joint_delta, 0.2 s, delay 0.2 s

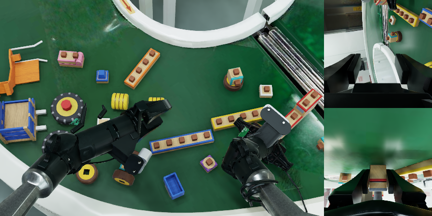R joints 34 122 -80 -54 51 105, 456 -172 19, 57 -42 -71, 59 81 0, 31. L joints -12 89 -49 73 -34 36, 392 96 184, 66 -69 -30, -16 27 -95, 52. Camera 10 22 1019, 42 9 -90, 20 -98 0

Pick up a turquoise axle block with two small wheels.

R500500500500500500520 L500500500500500500499
